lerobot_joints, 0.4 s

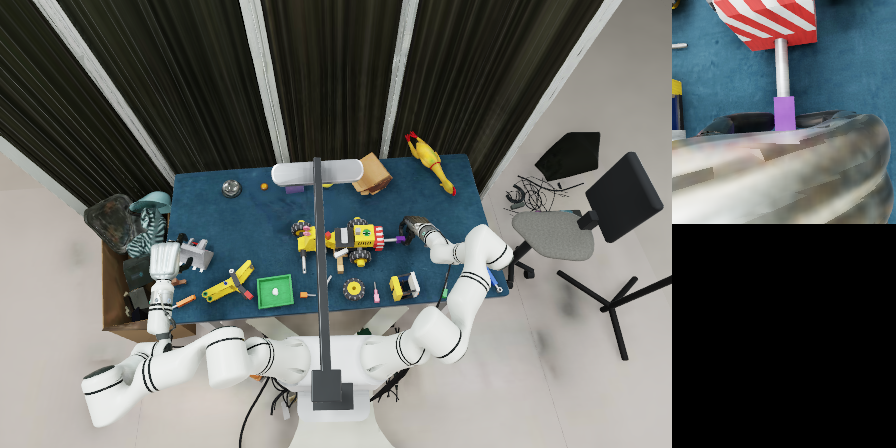R joints 53 -72 -2 -80 -37 28 -2, 439 -269 34, -19 54 -82, 97 -2 -24, 17, tips -5 93 117, -20 110 146, -18 82 83, -33 77 73, -53 77 67. L joints 13 -64 -32 -97 102 66 1, 354 432 240, 58 -34 -74, 81 12 58, 49, tips -3 85 144, 13 129 162, 19 77 104, 39 77 99, 54 76 80. Camera -154 7 1356, 45 -3 -89, -6 -100 0
{"right_j1.pos": 53.5, "right_j2.pos": -72.1, "right_j3.pos": -1.6, "right_j4.pos": -80.4, "right_j5.pos": -36.8, "right_j6.pos": 28.0, "right_j7.pos": -1.9, "right_grip.pos": 17, "right_thumb_x.pos": -5.0, "right_thumb_y.pos": 93.0, "right_thumb_z.pos": 117.2, "right_index_x.pos": -19.7, "right_index_y.pos": 110.3, "right_index_z.pos": 146.3, "right_middle_x.pos": -18.0, "right_middle_y.pos": 82.2, "right_middle_z.pos": 82.6, "right_ring_x.pos": -32.6, "right_ring_y.pos": 77.3, "right_ring_z.pos": 73.1, "right_little_x.pos": -52.5, "right_little_y.pos": 77.2, "right_little_z.pos": 67.4, "left_j1.pos": 13.4, "left_j2.pos": -64.2, "left_j3.pos": -32.1, "left_j4.pos": -97.1, "left_j5.pos": 101.6, "left_j6.pos": 65.8, "left_j7.pos": 1.2, "left_grip.pos": 48, "left_thumb_x.pos": -3.4, "left_thumb_y.pos": 85.0, "left_thumb_z.pos": 144.2, "left_index_x.pos": 12.9, "left_index_y.pos": 128.6, "left_index_z.pos": 161.7, "left_middle_x.pos": 19.5, "left_middle_y.pos": 76.8, "left_middle_z.pos": 104.5, "left_ring_x.pos": 39.0, "left_ring_y.pos": 77.0, "left_ring_z.pos": 98.7, "left_little_x.pos": 54.2, "left_little_y.pos": 75.6, "left_little_z.pos": 80.5}

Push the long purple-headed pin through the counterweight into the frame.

{"right_j1.pos": 50.0, "right_j2.pos": -72.8, "right_j3.pos": 3.6, "right_j4.pos": -75.8, "right_j5.pos": -48.0, "right_j6.pos": 22.2, "right_j7.pos": 3.1, "right_grip.pos": 0, "right_thumb_x.pos": -5.1, "right_thumb_y.pos": 92.7, "right_thumb_z.pos": 118.0, "right_index_x.pos": -19.6, "right_index_y.pos": 109.8, "right_index_z.pos": 146.1, "right_middle_x.pos": -18.0, "right_middle_y.pos": 82.2, "right_middle_z.pos": 82.6, "right_ring_x.pos": -32.6, "right_ring_y.pos": 77.3, "right_ring_z.pos": 73.1, "right_little_x.pos": -52.5, "right_little_y.pos": 77.2, "right_little_z.pos": 67.4, "left_j1.pos": 13.4, "left_j2.pos": -64.2, "left_j3.pos": -32.1, "left_j4.pos": -97.1, "left_j5.pos": 101.6, "left_j6.pos": 65.8, "left_j7.pos": 1.2, "left_grip.pos": 49, "left_thumb_x.pos": -3.4, "left_thumb_y.pos": 85.3, "left_thumb_z.pos": 144.0, "left_index_x.pos": 12.8, "left_index_y.pos": 129.1, "left_index_z.pos": 161.8, "left_middle_x.pos": 19.5, "left_middle_y.pos": 76.8, "left_middle_z.pos": 104.5, "left_ring_x.pos": 39.0, "left_ring_y.pos": 76.9, "left_ring_z.pos": 98.6, "left_little_x.pos": 54.2, "left_little_y.pos": 75.6, "left_little_z.pos": 80.4}
